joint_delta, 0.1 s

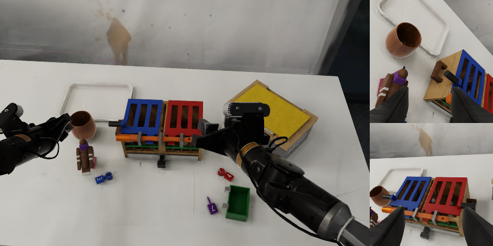R joints 36 59 -42 -51 16 75, 281 -101 295, 81 44 -39, 34 -89 -30, 56. L joints -4 55 -33 -20 22 -26, 292 267 217, 78 -12 -62, 35 -74 58, 41. Camera -152 -69 821, 63 5 -77, 8 -100 0

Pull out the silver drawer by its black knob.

R557580476414565620499 L507553476414504517499
